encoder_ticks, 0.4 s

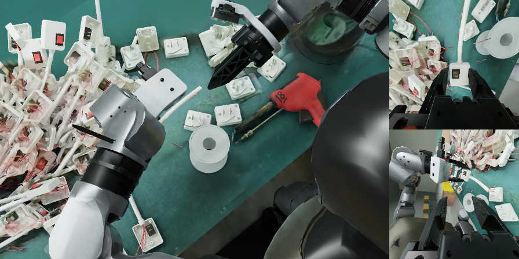R joints -60 -50 34 24 98 75 32, 278 -35 152, -2 94 -35, 34 -32 -88, 46. L joints -83 50 -70 -6 -27 65 -56, 302 77 85, 9 -21 -97, -99 -13 -7, 35. Camera 63 165 770, 27 -20 -94, -62 -78 -1
1367,1481,2433,2320,3161,2906,2417,46,1098,2618,1255,1976,1744,2787,1415,35

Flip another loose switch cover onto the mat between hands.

1382,1510,2431,2313,3174,2880,2391,46,1132,2720,1316,1826,1709,2828,1460,29
